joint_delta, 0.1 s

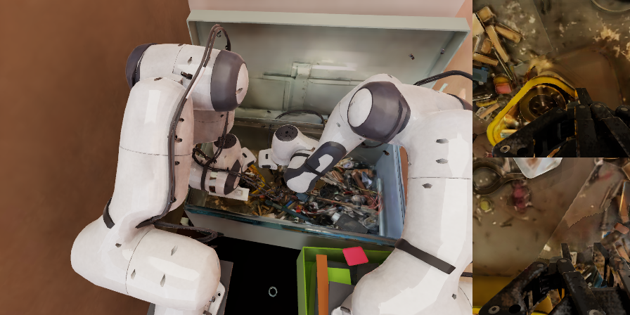R joints 2 67 19 -107 -64 162 -69, 454 33 43, -2 2 -100, -64 -77 0, 31. L joints -4 51 0 -142 1 193 -7, 382 198 83, 0 0 -100, 0 100 0, 0. Camera -51 20 1076, 49 18 -85, 19 -98 -9

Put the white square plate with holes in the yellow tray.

R519506488510487502519499 L498508500507499501499500
